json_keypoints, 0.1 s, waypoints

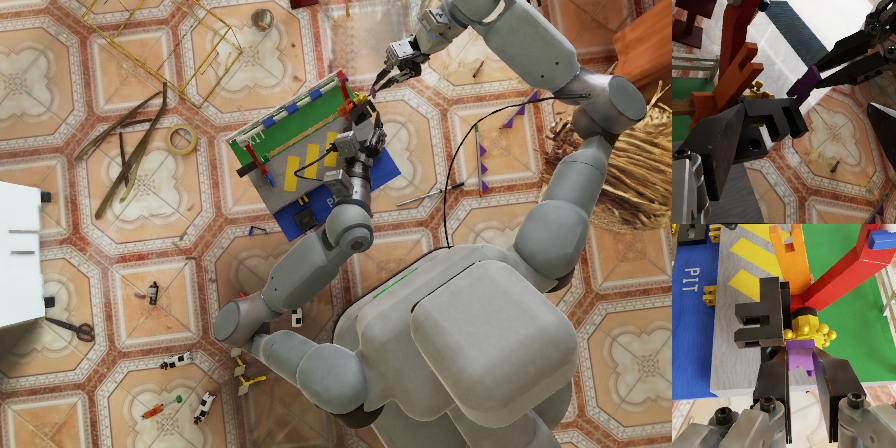R 490 -207 476, 3 71 -71, 100 -7 -2, 15. L 438 -134 507, 68 -61 -42, -39 -77 50, 69. Camera 223 91 1533, 4 -3 -100, -56 -83 0
{"right": {"points": [485.8, -291.8, 560.7, 472.1, -206.0, 476.1, 506.9, -208.3, 475.3]}, "left": {"points": [356.8, -60.5, 556.9, 420.5, -168.2, 529.6, 455.2, -99.1, 484.6]}}

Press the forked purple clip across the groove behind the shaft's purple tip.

{"right": {"points": [494.8, -286.4, 558.3, 487.8, -201.3, 473.3, 507.8, -202.2, 473.2]}, "left": {"points": [357.0, -60.1, 556.2, 420.7, -168.3, 530.2, 455.5, -99.1, 484.0]}}
